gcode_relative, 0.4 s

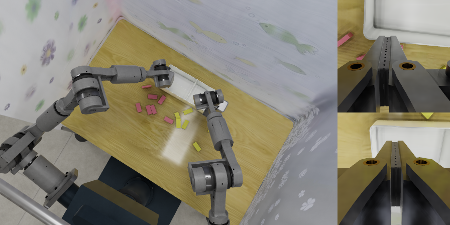R 514 -113 179, 7 1 -100, 1 100 1, 0. L 518 116 133, 4 -1 -100, 8 -100 1, 0. Camera 239 -71 1458, 13 8 -99, 48 -88 0

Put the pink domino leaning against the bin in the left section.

T1 G91 G1 X-25.1 Y-28.7 Z-53.6 A-0.2 B2.3 C0.5 S29.2
T2 G91 G1 X-16.1 Y43.2 Z-31.4 A0.7 B0.8 C-29.1 S29.1
